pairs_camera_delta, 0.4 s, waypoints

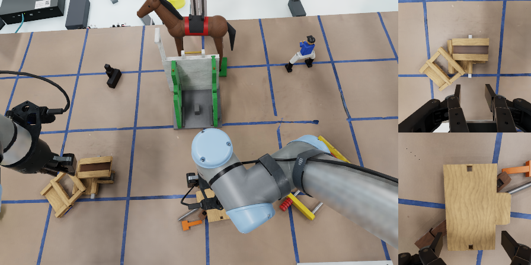R 45 147 752, 8 39 92, -99 17 1, 87. L -335 96 631, 5 40 91, 100 -5 -4, 39. Camera 791, -5 -40 -91

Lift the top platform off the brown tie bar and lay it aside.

R: position x=+1 y=+4 z=+7 rotation rx=-0.1 ry=+0.1 rz=-0.1 grip=+1 | L: position x=+0 y=+0 z=+0 grip=+1
